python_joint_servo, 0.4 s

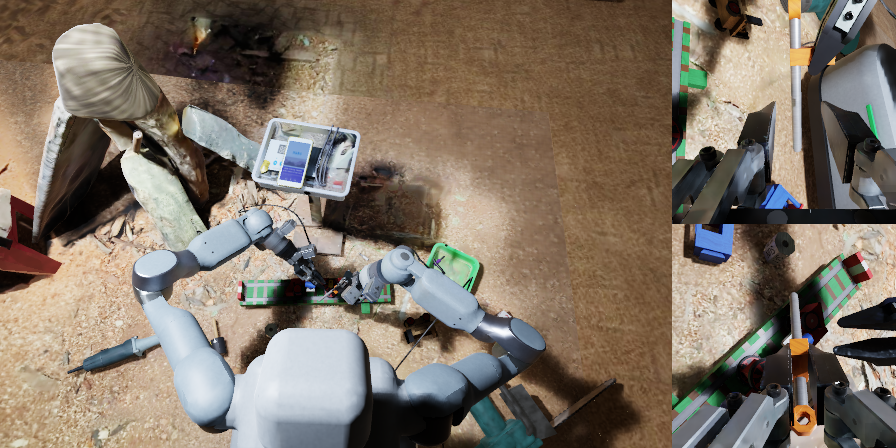R joints -24 39 -30 114 -12 10 -63, 329 -19 311, -5 59 -80, 53 69 48, 11. L joints -10 -50 76 -75 -65 23 71, 350 25 308, -50 -70 -51, -75 6 66, 30. Camera 25 -30 1568, 40 1 -92, 3 -100 0
right.servo_j([-0.415, 0.677, -0.518, 1.989, -0.213, 0.178, -1.101])
right.gripper.move(0.011)
left.servo_j([-0.169, -0.873, 1.322, -1.302, -1.130, 0.410, 1.235])
left.gripper.move(0.030)

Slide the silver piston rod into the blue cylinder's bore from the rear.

right.servo_j([-0.490, 0.681, -0.505, 1.872, -0.117, 0.149, -1.026])
right.gripper.move(0.000)
left.servo_j([-0.152, -0.782, 1.334, -1.308, -1.049, 0.269, 1.178])
left.gripper.move(0.079)
